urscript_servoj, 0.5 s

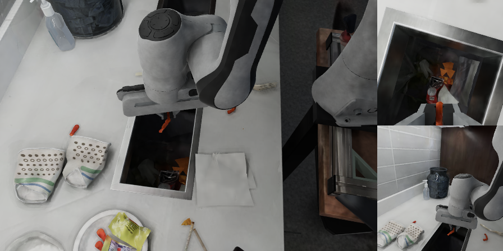R joints 11 24 6 -145 -10 169 142, 427 152 40, 1 2 -100, -94 -33 -2, 6. Camera 312 501 667, 8 -46 -88, -98 -18 0
servoj([0.1889, 0.4124, 0.1124, -2.5239, -0.1775, 2.9431, 2.4818])
rq_move(235)

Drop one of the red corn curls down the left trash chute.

servoj([0.2081, 0.4107, 0.0914, -2.5130, -0.1806, 2.9215, 2.5159])
rq_move(250)
